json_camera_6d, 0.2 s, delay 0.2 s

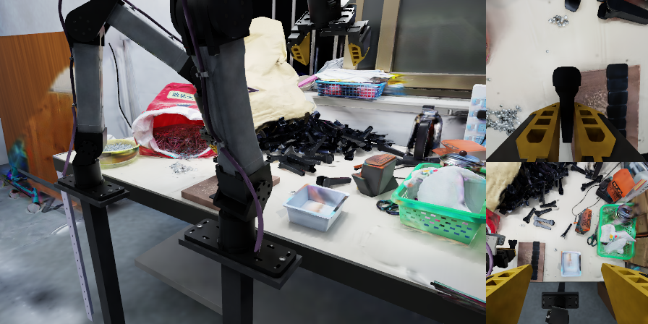R 178 -211 633, 28 69 67, 83 17 -53, 93. L -46 -24 878, 28 80 53, 73 18 -66, 13. Camera 337, 0 -94 -33
{"right": {"position": [0.178, -0.211, 0.633], "rotation": [0.479, -0.707, 0.521, 0.831, 0.174, -0.528], "gripper": 0.093}, "left": {"position": [-0.046, -0.024, 0.878], "rotation": [0.624, -0.570, 0.535, 0.730, 0.182, -0.658], "gripper": 0.013}}

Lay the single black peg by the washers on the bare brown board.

{"right": {"position": [0.178, -0.211, 0.633], "rotation": [0.479, -0.707, 0.521, 0.831, 0.174, -0.528], "gripper": 0.093}, "left": {"position": [-0.001, 0.014, 0.848], "rotation": [0.514, -0.586, 0.627, 0.833, 0.167, -0.528], "gripper": 0.000}}
